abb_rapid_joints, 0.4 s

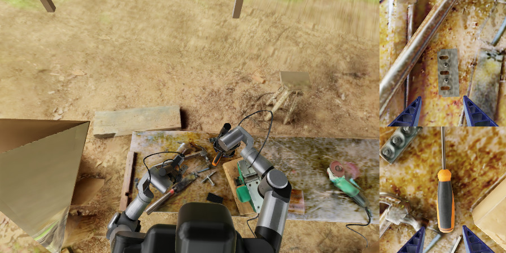R joints -78 -40 65 -63 -79 75 -21, 488 -147 100, 13 5 -99, -48 -87 -11, 44. L joints -21 22 -21 -119 24 91 86, 380 96 80, 41 -26 -88, -57 -82 -2, 49. Camera 73 20 1327, 43 1 -91, 4 -100 1
T_ROB_R: MoveAbsJ [-77.6,-40.4,65.0,-63.3,-79.4,75.5,-21.4], vmax, fine, tool0;
T_ROB_R: g_MoveTo 43.6;
T_ROB_L: MoveAbsJ [-20.7,22.2,-20.8,-119.2,23.5,91.2,86.3], vmax, fine, tool0;
T_ROB_L: g_MoveTo 48.8;

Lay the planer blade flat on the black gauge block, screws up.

T_ROB_R: g_MoveTo 44.4;
T_ROB_L: MoveAbsJ [-24.0,22.2,-23.1,-115.6,25.7,92.5,85.1], vmax, fine, tool0;
T_ROB_L: g_MoveTo 48.0;
